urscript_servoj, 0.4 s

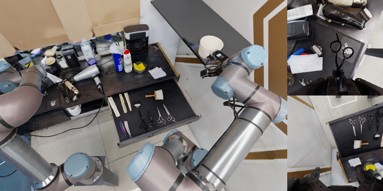R joints 44 -125 111 -95 -70 -41, 379 -372 409, 47 1 -88, 0 100 2, 88. L joints 121 -66 94 -116 -91 -101, 460 729 104, -2 -2 -100, -74 -68 3, 13. Camera -134 -2 1035, 54 -2 -84, -3 -100 1
servoj([0.7702, -2.1892, 1.9375, -1.6601, -1.2211, -0.7209]) # right
rq_move(0) # right
servoj([2.1037, -1.1521, 1.6348, -2.0228, -1.5845, -1.7676]) # left
rq_move(217) # left

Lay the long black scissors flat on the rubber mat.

servoj([2.1029, -1.1194, 1.6698, -2.0902, -1.5846, -1.7666]) # left
rq_move(255) # left
